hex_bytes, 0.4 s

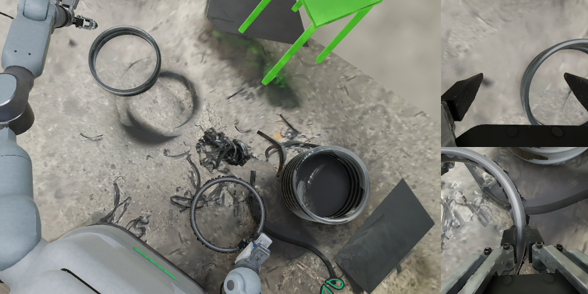R 115 1454 -92, 20 90 38, 80 7 -59, 12. L -479 1407 642, 13 94 32, 96 -5 -26, 101. Camera 1563, 0 99 14, 100 0 0

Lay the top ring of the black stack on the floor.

5E4788A987F17F27C0FFF80180780180280180A000
